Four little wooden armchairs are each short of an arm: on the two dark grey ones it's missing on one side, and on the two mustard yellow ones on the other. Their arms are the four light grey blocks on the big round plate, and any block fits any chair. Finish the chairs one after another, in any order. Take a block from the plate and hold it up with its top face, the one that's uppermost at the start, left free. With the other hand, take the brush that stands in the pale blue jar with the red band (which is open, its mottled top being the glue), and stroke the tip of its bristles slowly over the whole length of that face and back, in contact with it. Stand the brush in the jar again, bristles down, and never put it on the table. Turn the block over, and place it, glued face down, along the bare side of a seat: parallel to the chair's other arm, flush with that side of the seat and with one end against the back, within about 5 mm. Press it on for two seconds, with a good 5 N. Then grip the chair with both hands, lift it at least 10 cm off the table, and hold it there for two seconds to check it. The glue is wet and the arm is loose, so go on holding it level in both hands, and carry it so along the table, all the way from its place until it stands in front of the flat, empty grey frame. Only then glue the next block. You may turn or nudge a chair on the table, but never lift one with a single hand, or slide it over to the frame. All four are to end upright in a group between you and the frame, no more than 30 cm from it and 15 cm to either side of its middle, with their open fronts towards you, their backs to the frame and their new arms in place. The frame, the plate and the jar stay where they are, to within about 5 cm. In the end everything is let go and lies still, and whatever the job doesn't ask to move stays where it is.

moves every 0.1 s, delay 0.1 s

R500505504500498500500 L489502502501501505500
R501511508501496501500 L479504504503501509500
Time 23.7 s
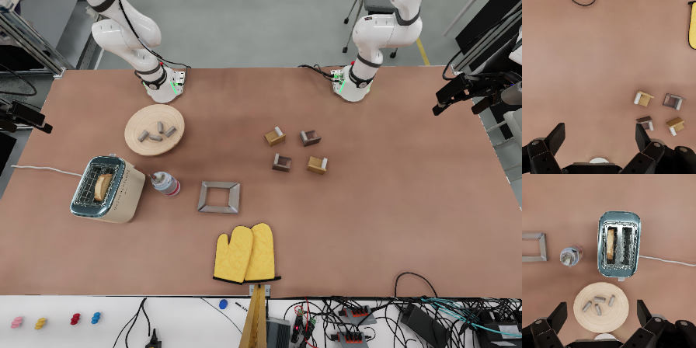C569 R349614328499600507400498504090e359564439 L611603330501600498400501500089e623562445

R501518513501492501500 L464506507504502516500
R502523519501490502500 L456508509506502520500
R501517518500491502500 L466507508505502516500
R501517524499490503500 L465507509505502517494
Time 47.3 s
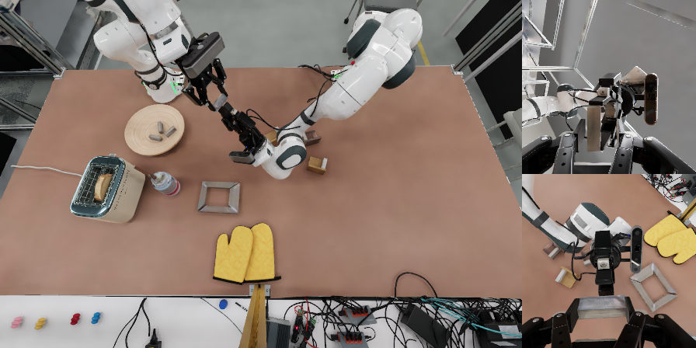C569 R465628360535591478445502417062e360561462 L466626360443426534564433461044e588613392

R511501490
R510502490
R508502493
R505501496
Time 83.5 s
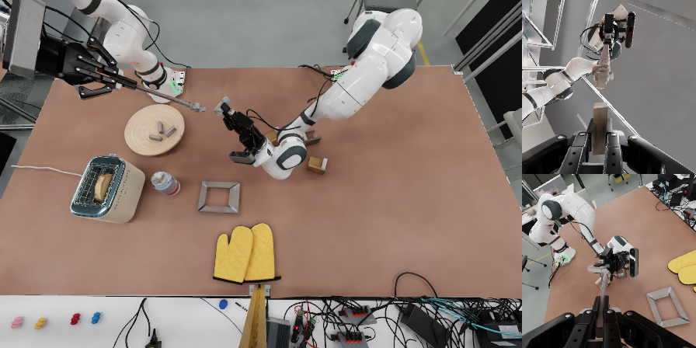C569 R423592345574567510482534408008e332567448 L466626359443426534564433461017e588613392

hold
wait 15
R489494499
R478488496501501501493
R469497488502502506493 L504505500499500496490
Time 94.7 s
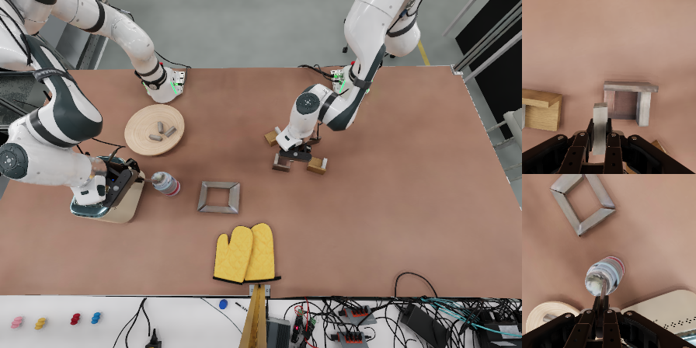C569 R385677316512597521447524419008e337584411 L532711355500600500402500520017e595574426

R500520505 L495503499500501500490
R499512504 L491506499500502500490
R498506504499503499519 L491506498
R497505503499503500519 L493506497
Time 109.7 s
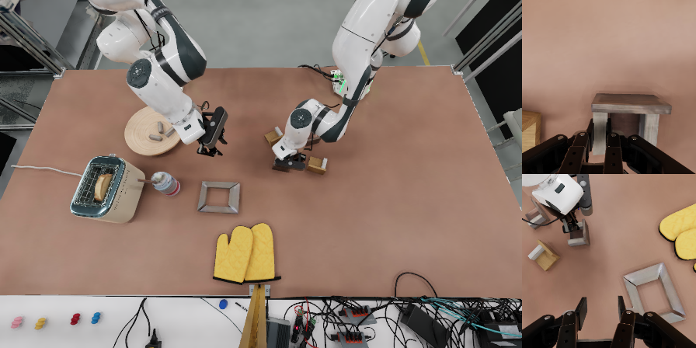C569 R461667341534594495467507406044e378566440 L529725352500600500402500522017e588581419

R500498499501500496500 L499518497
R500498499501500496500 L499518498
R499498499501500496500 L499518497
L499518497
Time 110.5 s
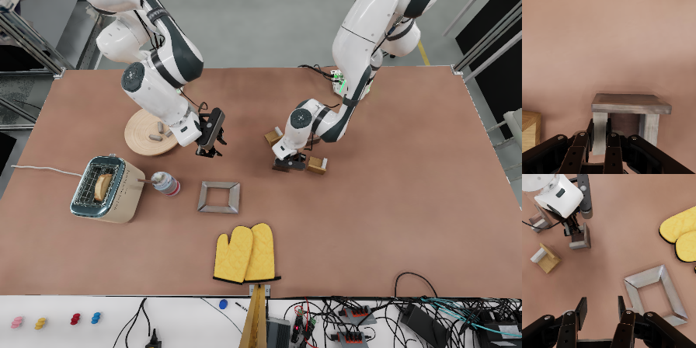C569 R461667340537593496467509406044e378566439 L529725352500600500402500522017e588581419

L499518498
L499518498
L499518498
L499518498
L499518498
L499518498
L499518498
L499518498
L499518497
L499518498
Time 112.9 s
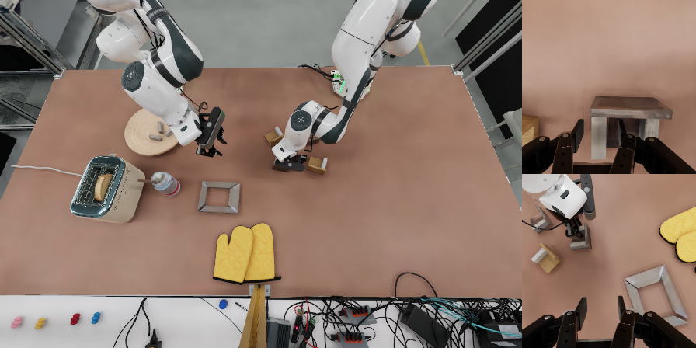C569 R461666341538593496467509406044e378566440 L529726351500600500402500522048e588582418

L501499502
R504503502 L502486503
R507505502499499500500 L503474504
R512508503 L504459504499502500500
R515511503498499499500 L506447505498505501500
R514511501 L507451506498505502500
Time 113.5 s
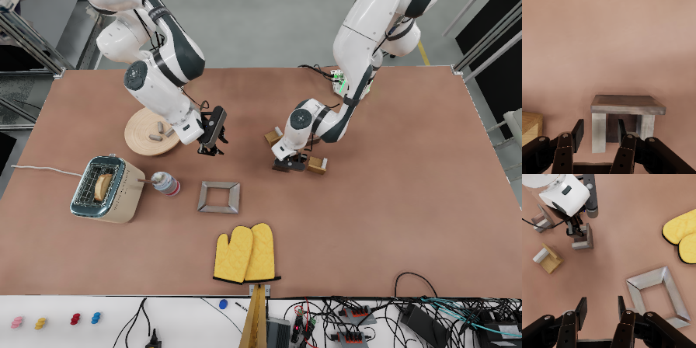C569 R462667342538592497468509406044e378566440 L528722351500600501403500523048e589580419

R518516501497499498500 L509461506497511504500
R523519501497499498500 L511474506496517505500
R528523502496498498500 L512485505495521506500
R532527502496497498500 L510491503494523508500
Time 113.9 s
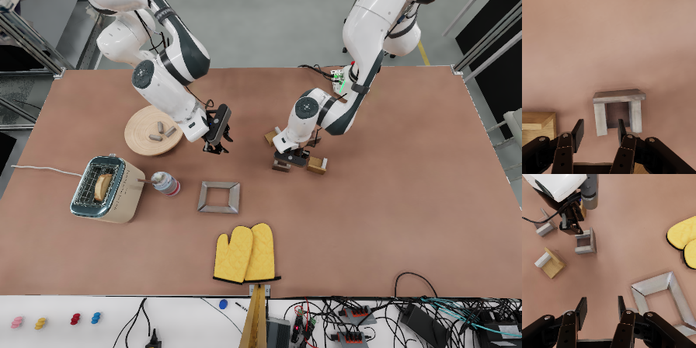C569 R467669345540591495469509405044e379566440 L528710350496600499407497535048e594575423

R534529501496497498500 L508493502494524509500
R534530500496497498500 L507494502494524509500
R533530499495497499500 L506494501493524509500
R533530499495497499500 L506493501493524508500
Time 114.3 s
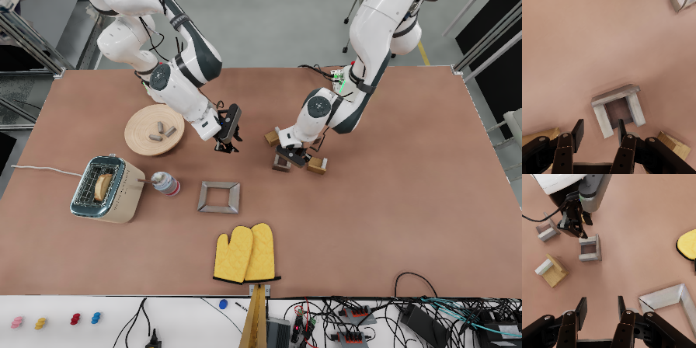C569 R476674348543590494471507405044e384567439 L529710349487599497419491558048e598574423

R534530499495497498500 L506494501492524508500
R535530499496497498500 L506494501492524508500
R534530498496497498500 L506494500492524508500
R535530497496497499500 L507495500492524508500
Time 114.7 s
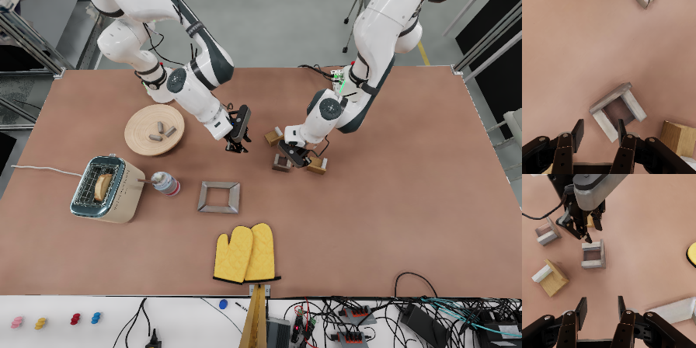C569 R484681351545589491473505404044e389570438 L529710348477597497438487577048e601574422

R536531495496497499500 L507495499492523508500
R537532493496498498500 L507497499492523508500
R537534492496498498500 L506498498492523507500
R535536491497498499500 L506500498492524507500
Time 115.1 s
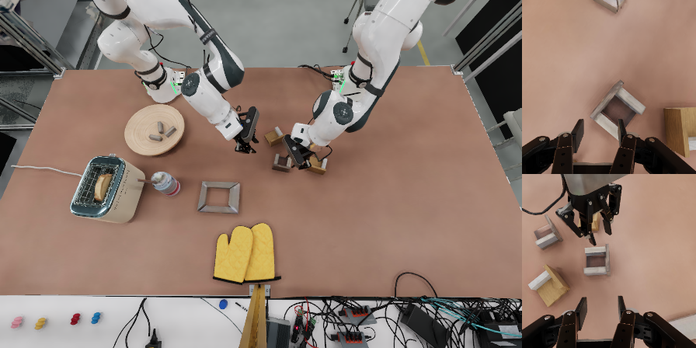C569 R491687353547588490474503403044e395573436 L529708346467594499461487591048e605573420

R533538489497498499500 L504502497493524507500
R532539487 L504504498493523507500
R525531486 L503505499496516504500
R523530486 L501505499497516504500
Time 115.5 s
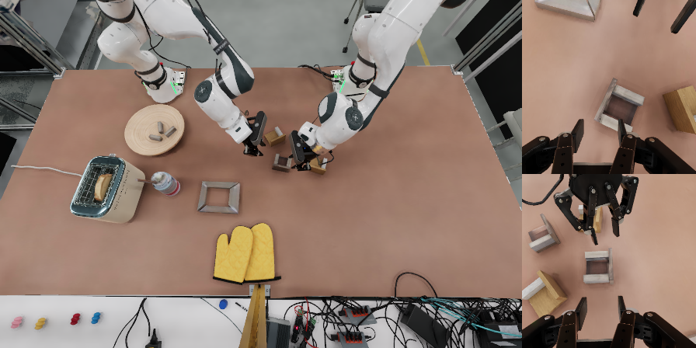C569 R498695353548587489475501403044e402578433 L530708345460591502486492599048e609574417

R520528485 L499504498497516505500
R519525486 L497502497497515505500
R518524487 L499503496497514505500
R516523487 L499503497498513504500
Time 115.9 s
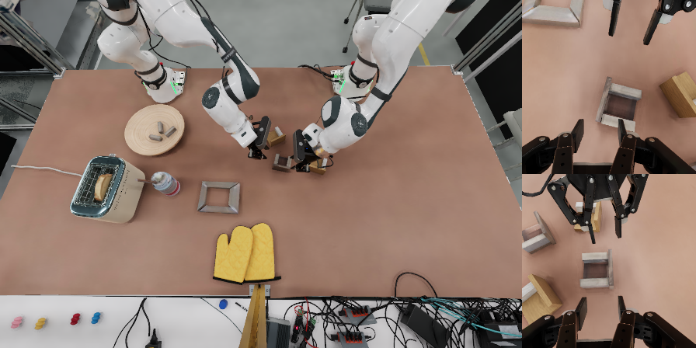C569 R502701352548587488476501403044e406581431 L530708344456590506502495600048e611575415

R515522488 L499503498498512504500
R514520488 L498503498498510504500
R514520489 L498503499498509503500
R514519489 L499504499498509503500
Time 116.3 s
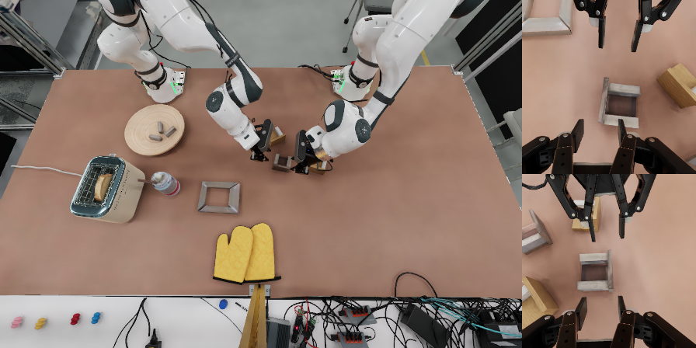C569 R504704351547587488476500403044e408584430 L530708343453588509515498599048e613576412

R513519489 L499503500499508503500
R512517490 L500503500499506502500
R510515490 L500503500500503501500
R509513490 L500503501
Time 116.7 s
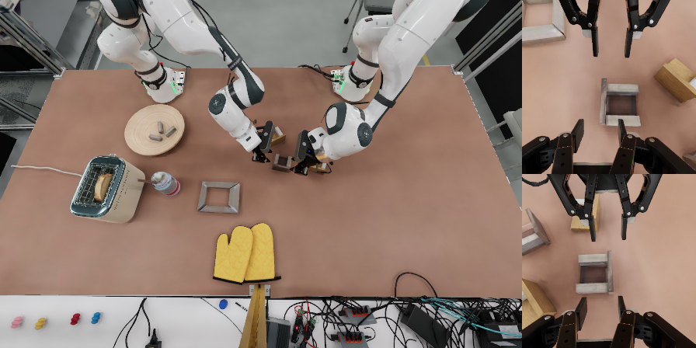C569 R505706351547587488476500403044e410586429 L530708343452587511523500597048e615577411

R508512491 L499503501
R508511491 L500503502
R508511492 L500503501
R507511492 L501503501
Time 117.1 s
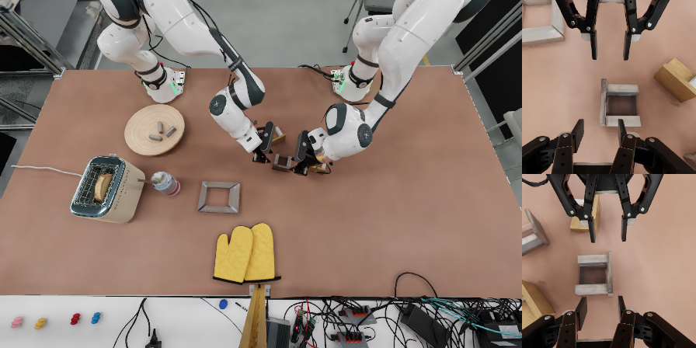C569 R506707350548587488476500403044e410587428 L530709343451587512523500597048e615578410

R505509494 L501502500
R503505496
R502500499
R501497501
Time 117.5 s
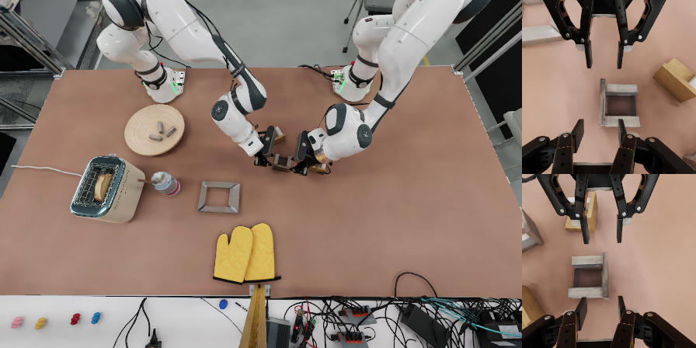C569 R507710348548587488476500403044e412589426 L530709343451586512523499597048e615578410

R500495502
R498496503
R497497503
R497498503
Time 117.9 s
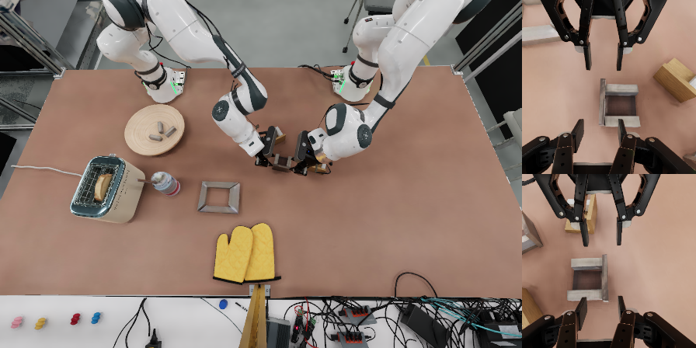C569 R508710348549587488476500403044e412590426 L530709343451586512523499597048e615578410

R497498503
R497498503
R497498503
R497498503
R497498503
R497498503
R497499503
R498500503
R499500502
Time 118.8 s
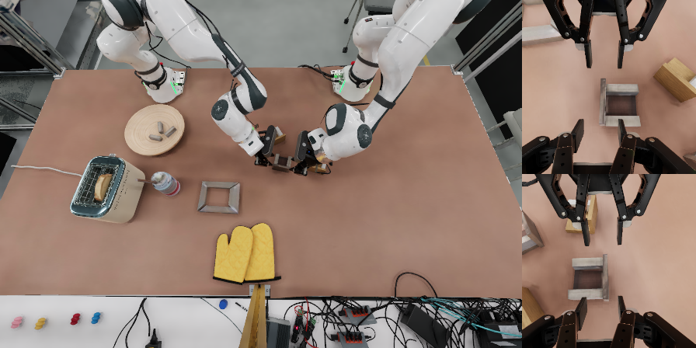C569 R507709348549587488476500403044e412589426 L530709343451587512524500597048e615578410

hold
hold
hold
hold
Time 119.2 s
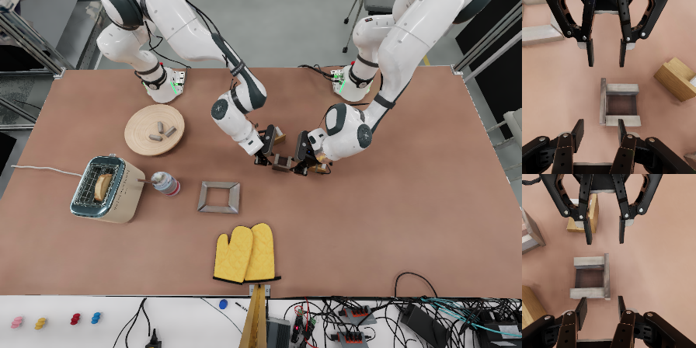C569 R507709349549587488476500403044e411589426 L530709343452587512524500597048e615578410

hold
R505506497 L497507501
R510512494 L493513501
R513517493 L490518502
R516521491500499500500 L487520503
R517521490 L487517502
R518521490 L488514501501499500494
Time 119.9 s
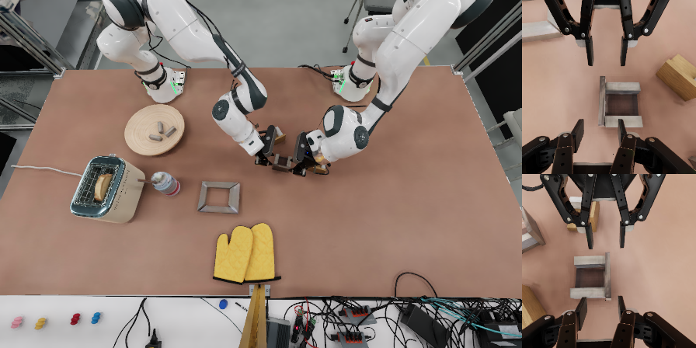C569 R508711349548587489477500403044e412590426 L529713344452587512524500597048e614580408

R518519490 L489511500500499500494
R517518491 L490509499500499500494
R517517491500500499494 L491509500
R516517491500500499494 L491510500
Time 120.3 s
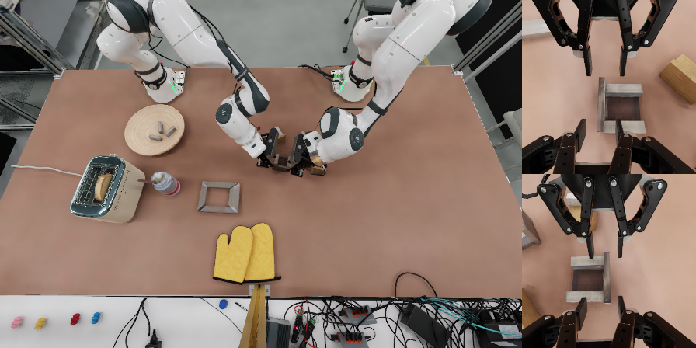C569 R510715349548587489477500403044e414593425 L527716344451587512524500597041e614582405

R516517491500500499495 L491510500
R515515491 L492509500
R514513492 L493507499
R513511492 L494504499
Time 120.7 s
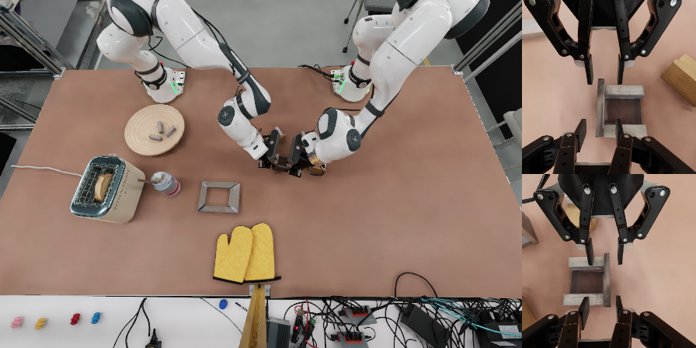C569 R511717348548587489477500403039e416595424 L526718344451587512524500597041e613583404

R512509492 L496503499
R511508493 L496502499
R510508493 L497502499
R509508493 L497502499
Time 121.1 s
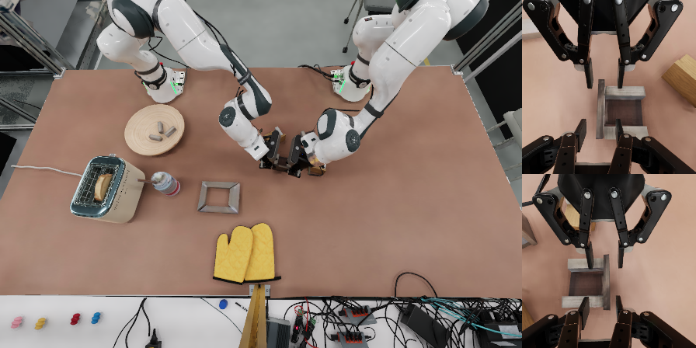C569 R512717348548587489478500403039e416596424 L525719344451587512523500597041e613584403

R507507494 L497502499
R504504495 L499501499
R502500497 L500501500
R500497499
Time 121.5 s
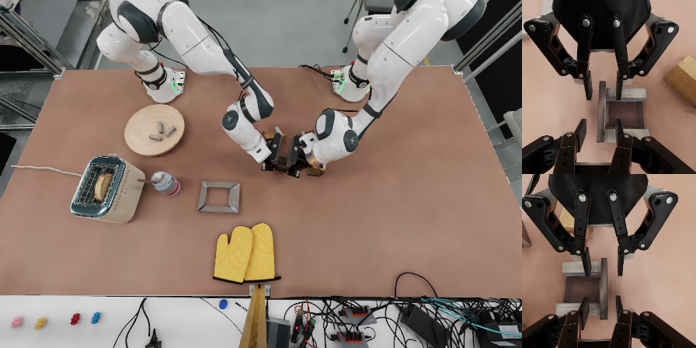C569 R514720346548587489478500403039e418599422 L524719344452587511523500597041e612584403

R499496501
R498497503
R498497503
R498498503
R497498503
R497498502
R497498502
R497498502
R497498502
R497498502
R497498503
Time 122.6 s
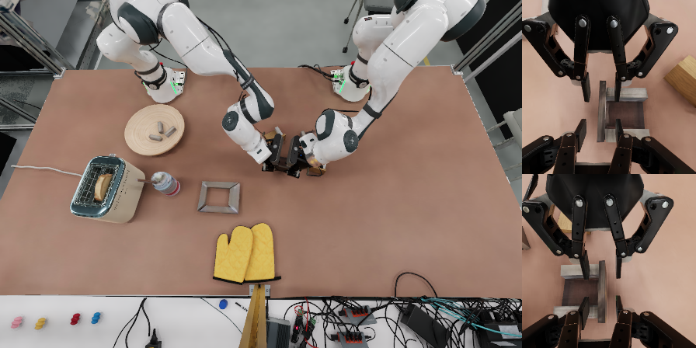C569 R515720346549587489477500403039e418599422 L524719344452587511523500597041e612584403

R497499502
R498500502
hold
hold
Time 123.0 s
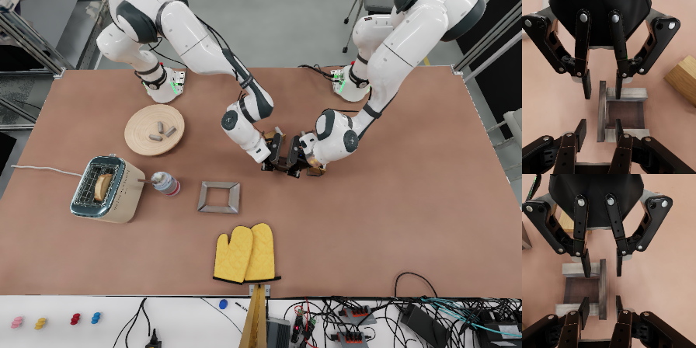C569 R514719346549587489477501403039e417598422 L524719344452587511523500597041e612584403

hold
R501500500500500500462 L501499500500500500460
R501500500500500500462 L500499500500500500460
R501500500500500500463 L500499501500500500460
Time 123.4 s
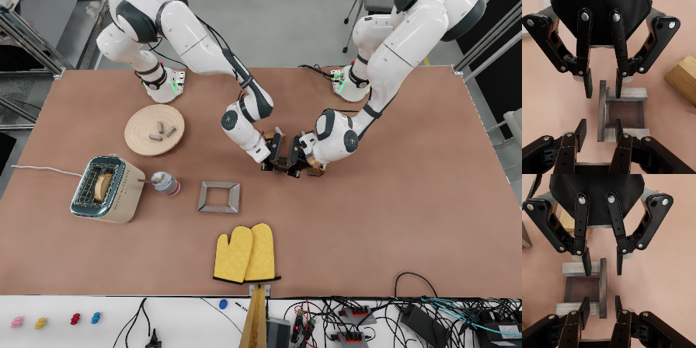C569 R514719346548587489477501403029e417598422 L524719344452587511523500597033e612584403

R501500500500500500480 L500499501500500500474
R501500500500500500491 L500499500500500500489
R501500500500500500491 L500499500500500500491
R501500500500500500491 L500499500500500500491
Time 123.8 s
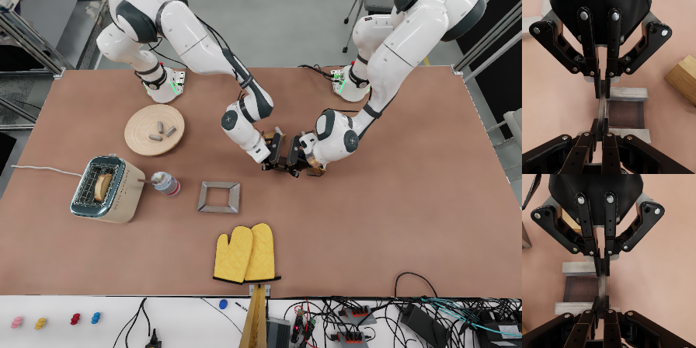C569 R514719346549587489477501403010e417598422 L525719344452587511523500597009e612584404

L500499500500500500491
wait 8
R501490500 L500489500
R501479500 L500478500
R501465501 L500464500
R501454502 L500453502
R500448504 L499447504
R499447506 L498445506
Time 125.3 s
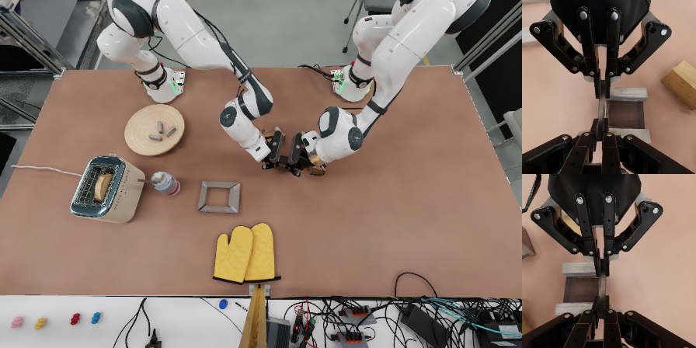C569 R514711345549586488476501403010e416595424 L525712343451587511523501597009e613581407

R498448507 L497447507
R498450507 L497449507
R498454506 L496453506
R498458505 L496457505
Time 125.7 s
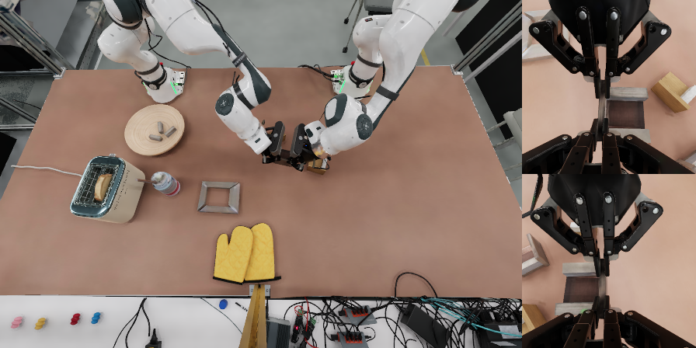C569 R514696345550586489476501403010e412588428 L525696343452587511524501597009e614574416

R498471504 L496470504
R497483504 L495482503
R497493503 L495492503
R497498502 L494497502502499502491
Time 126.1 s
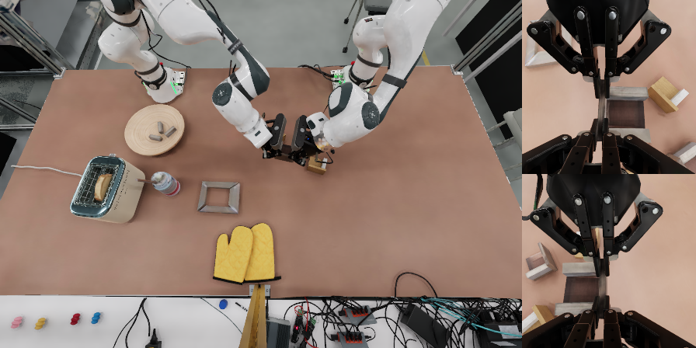C569 R515688346550586489476502403010e409584431 L526688344453588510524501597009e614570422

R497499502499499502491 L495498502502499502491
R497499501498499502491 L495498501502499503491
R497499501 L495498501502499503491
R497499501 L495498500
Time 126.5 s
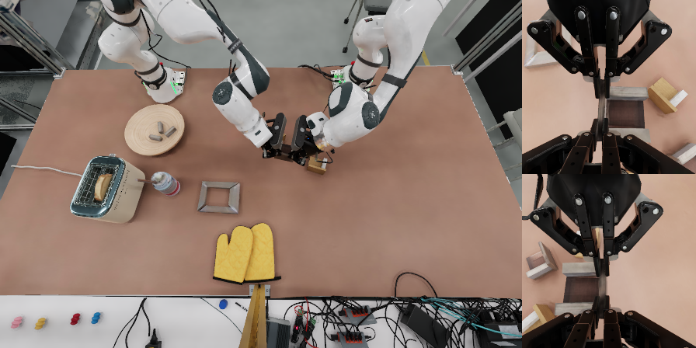C569 R515687346549586489476501403010e409584431 L526688344453588511523500597009e614570423

L496498500
L497498499
L498499498
L498499498
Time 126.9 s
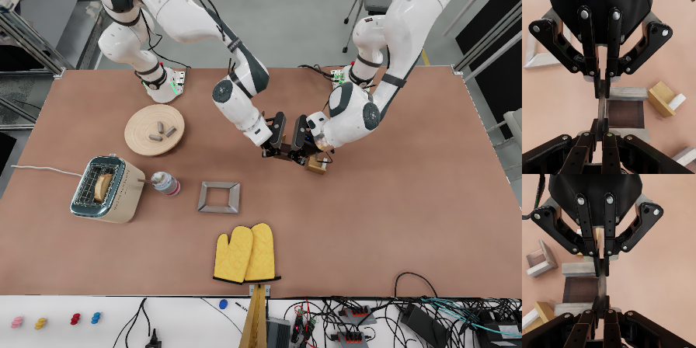C569 R514687346548587489477500403010e408583431 L525688345452587512522499598009e614570423

L498499498
L498499498
L498499498
L498499498
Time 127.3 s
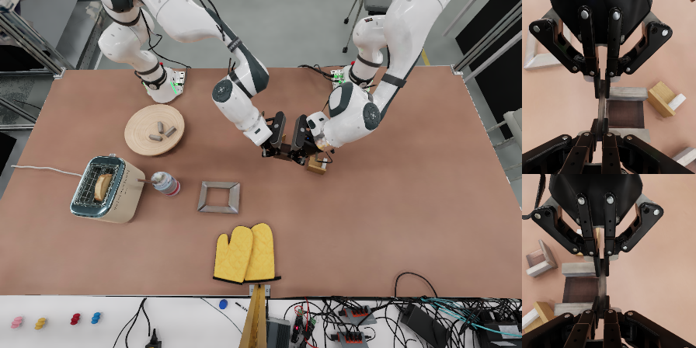C569 R514687346549587488477500403010e408583432 L525687345451587512523499597009e614570423

L498499498
L498499498
L498500499
hold
hold
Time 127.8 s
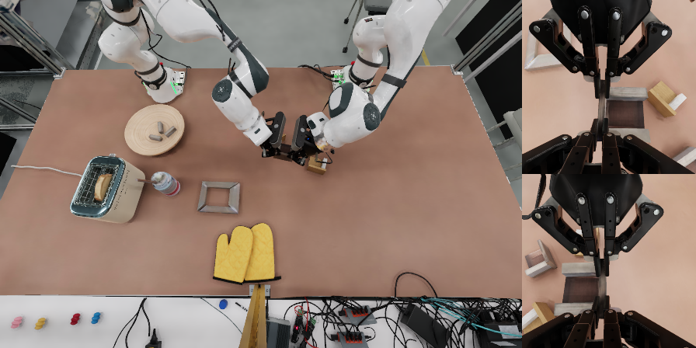C569 R514687346549587488476500403010e408583432 L525687344451586512523500597009e614570422

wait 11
R489500499501498500491 L487499499499499499491
R476500498 L474499498499498499491
R462500497501496500491 L460499497500497499491
R452501496501495500491 L450499497500496499491
R458501497501496499491 L456500497500496499491
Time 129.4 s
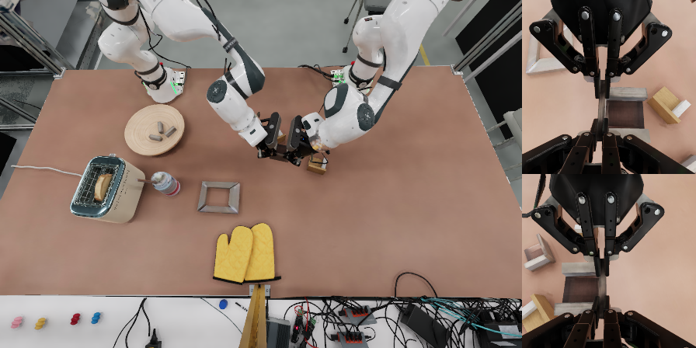C569 R508687345548587488478499402010e406581432 L519687344451586511522500598009e612572420

R458501498501496498491 L456500498500496499491
R459501498501497498491 L457501498499496499491
R467500498501497497491 L465500498499497498491
R464500498502497497491 L462500497499497498491
